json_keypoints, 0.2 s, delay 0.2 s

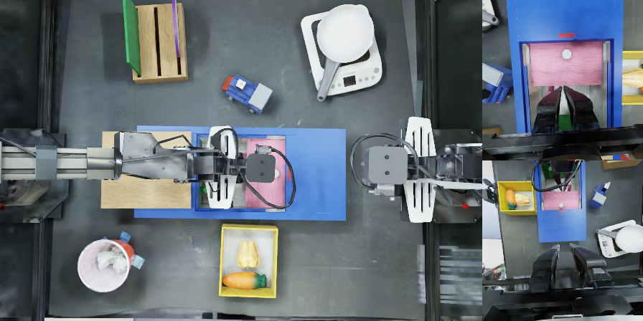R 2 -219 218, 0 45 -89, 100 -2 -1, 21. L 12 -8 71, 0 -45 -89, -100 1 -1, 0. Camera -17 -1 848, 6 -1 -100, 0 -100 1
{"right": {"points": [2.7, -273.6, 325.4, -18.0, -218.7, 218.7, 22.6, -219.6, 218.1]}, "left": {"points": [11.9, 46.0, 178.4, 2.3, -8.0, 71.2, 22.3, -8.1, 71.4]}}

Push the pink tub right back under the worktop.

{"right": {"points": [2.7, -273.8, 325.3, -17.6, -218.6, 218.7, 22.2, -219.5, 218.2]}, "left": {"points": [7.3, 47.3, 176.3, -3.3, -5.8, 68.8, 16.7, -6.2, 68.8]}}
